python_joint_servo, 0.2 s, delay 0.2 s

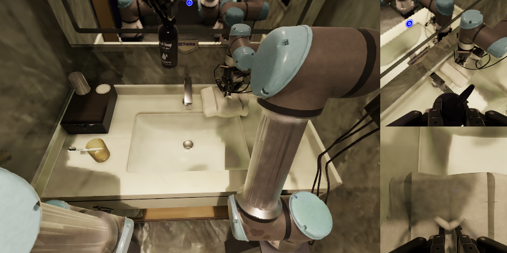R joints 87 -67 98 -116 -90 -4, 583 -232 87, -8 0 -100, -3 100 0, 17. L joints -103 -84 -80 -84 77 -151, 464 32 498, 31 -30 -90, -71 -71 0, 28. Camera -111 -1 763, 60 -5 -80, -4 -100 3
right.servo_j([1.526, -1.173, 1.712, -2.025, -1.575, -0.070])
right.gripper.move(0.017)
left.servo_j([-1.799, -1.463, -1.399, -1.461, 1.343, -2.627])
left.gripper.move(0.028)

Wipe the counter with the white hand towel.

right.servo_j([1.469, -1.183, 1.730, -2.031, -1.581, -0.127])
right.gripper.move(0.000)
left.gripper.move(0.000)
